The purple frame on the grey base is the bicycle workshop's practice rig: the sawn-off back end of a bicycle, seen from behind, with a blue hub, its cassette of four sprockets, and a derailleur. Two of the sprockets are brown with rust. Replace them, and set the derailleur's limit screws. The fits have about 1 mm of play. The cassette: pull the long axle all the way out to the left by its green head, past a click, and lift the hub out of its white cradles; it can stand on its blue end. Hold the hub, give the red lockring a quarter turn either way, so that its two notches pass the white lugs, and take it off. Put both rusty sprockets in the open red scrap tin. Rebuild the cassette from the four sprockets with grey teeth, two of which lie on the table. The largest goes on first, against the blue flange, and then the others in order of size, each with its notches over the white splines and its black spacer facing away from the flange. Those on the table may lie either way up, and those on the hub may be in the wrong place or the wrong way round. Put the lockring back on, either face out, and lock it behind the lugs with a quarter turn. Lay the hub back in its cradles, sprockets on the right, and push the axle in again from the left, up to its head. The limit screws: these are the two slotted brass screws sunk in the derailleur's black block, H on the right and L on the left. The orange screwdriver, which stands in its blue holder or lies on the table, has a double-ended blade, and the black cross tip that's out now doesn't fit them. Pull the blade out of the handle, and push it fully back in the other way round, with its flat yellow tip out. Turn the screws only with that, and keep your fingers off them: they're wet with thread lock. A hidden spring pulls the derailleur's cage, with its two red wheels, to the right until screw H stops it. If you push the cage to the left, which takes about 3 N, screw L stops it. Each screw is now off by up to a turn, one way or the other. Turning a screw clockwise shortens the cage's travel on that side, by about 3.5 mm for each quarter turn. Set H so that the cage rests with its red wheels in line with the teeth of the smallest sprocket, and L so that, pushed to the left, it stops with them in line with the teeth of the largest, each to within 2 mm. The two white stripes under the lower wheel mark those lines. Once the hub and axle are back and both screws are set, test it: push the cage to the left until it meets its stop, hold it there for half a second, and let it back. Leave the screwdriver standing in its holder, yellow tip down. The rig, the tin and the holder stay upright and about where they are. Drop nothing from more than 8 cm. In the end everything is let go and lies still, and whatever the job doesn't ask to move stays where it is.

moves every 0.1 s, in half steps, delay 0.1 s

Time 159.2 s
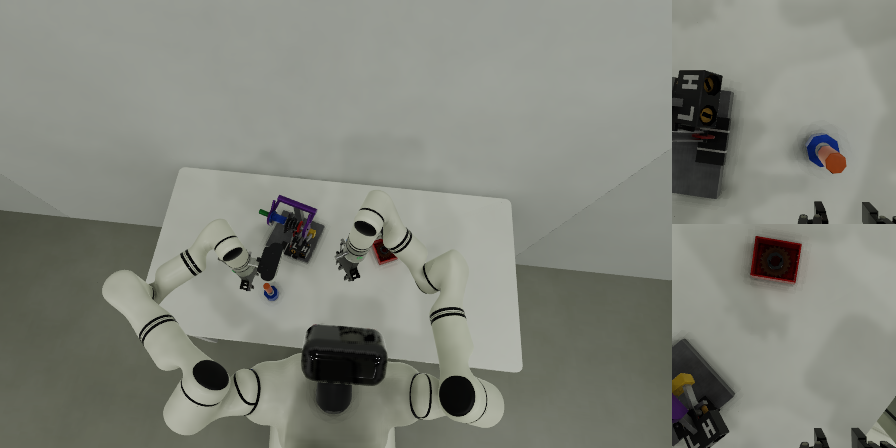C569 R511762314486599491549499413025e561709300 L446787313500600500479500402033e403705284

L541538490500488500500
L532538492500494500500
L514534497
L506530498
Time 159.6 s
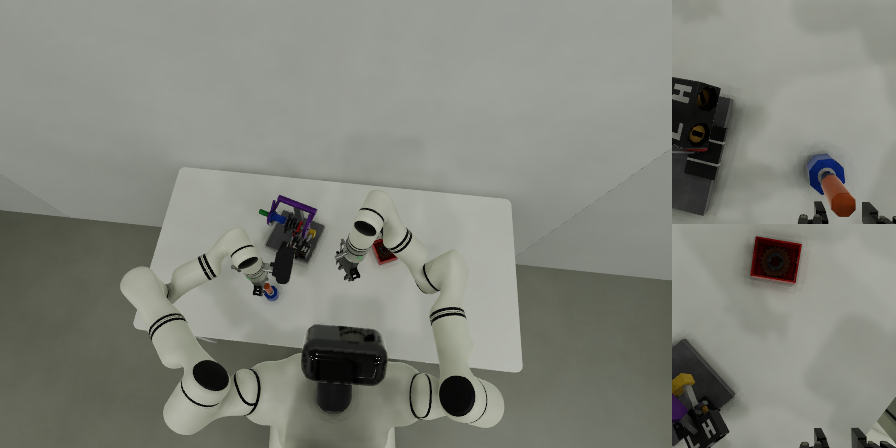C569 R511762314486599491549499413025e561709300 L452795311499600500485499401033e407710285

L500522500
L500516498
L500508500
hold
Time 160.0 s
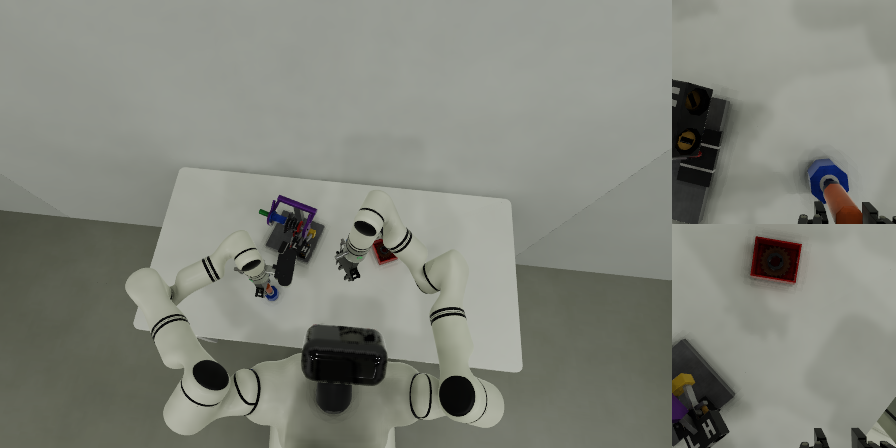C569 R511762314486599491549499413025e561709300 L452798311499600500485500401033e408712285

L500502500500498498466
L500502500500498498466
L498500502500500500479
L498500502500500500481
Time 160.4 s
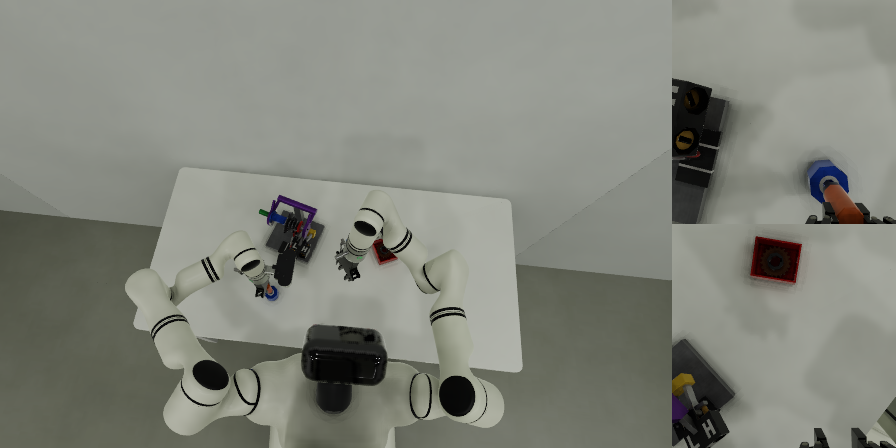C569 R511762314486599491549499413025e561709300 L452798311500600499485499401020e407712285

L500500500500500500481
L500500500500500500481
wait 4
R498498502 L500494500
R498496502 L500488500
R498496502500498502500 L500472502
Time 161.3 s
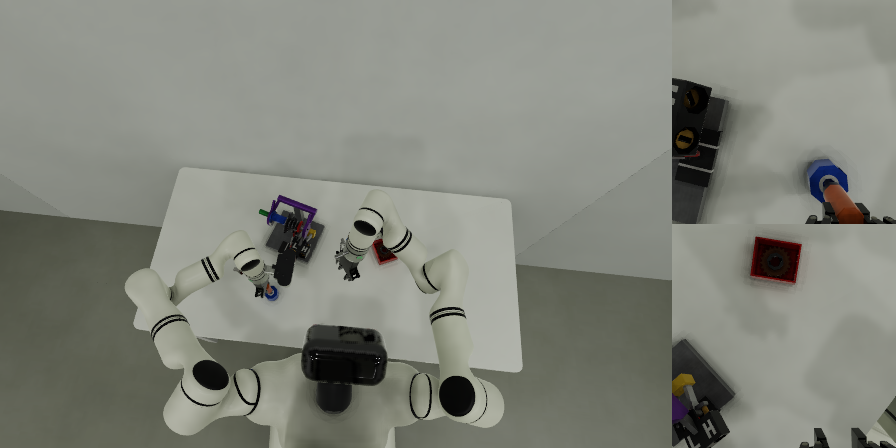C569 R511762314486599491549499413025e561708300 L452797311500600499486499401020e407711285

R498494502e522480507 L500462502
R498496502e524476507 L500456502
R502498502 L500452502
L512450503502496492490
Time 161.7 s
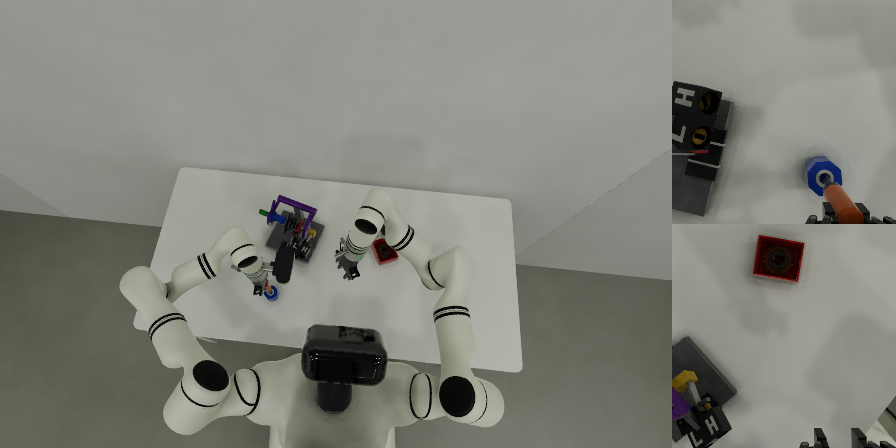C569 R511761314486599491549499413025e563705301 L452789311500600499486499401020e406708285

L522452503503494484490
Re516486503 L548464499508486465490
Re518482503 L570476498511478449490
L582486495510474435490
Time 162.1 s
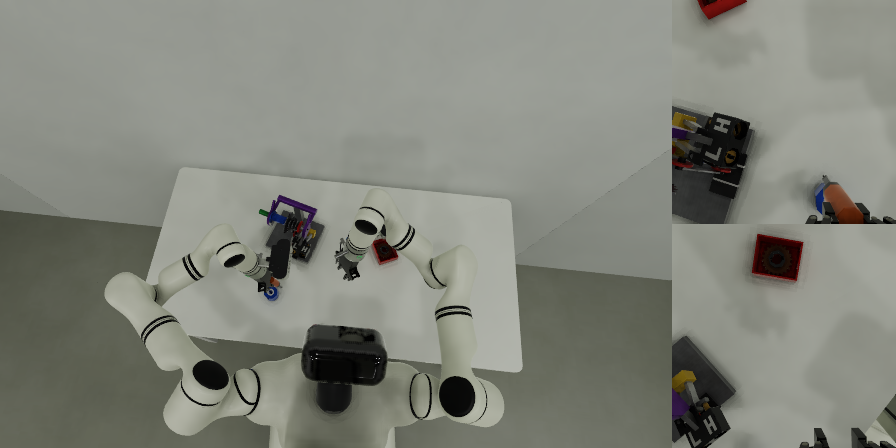C569 R511761314486598490549499413025e564704301 L461781312519598505493506400020e401708280

L590490497510470429490e463590378
L594494493510468427490e490610364
L600494490510470427490
Re514484503 L600490494510468425490
